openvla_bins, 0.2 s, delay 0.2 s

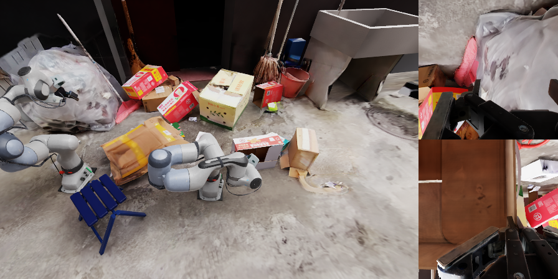R 180 91 1243, -16 -38 91, -99 9 -14, 4. L -974 -281 1311, 2 25 97, -100 -2 2, 88. Camera 1163, 2 -70 -71

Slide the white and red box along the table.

128 129 128 127 128 128 0 128 128 128 128 128 128 255
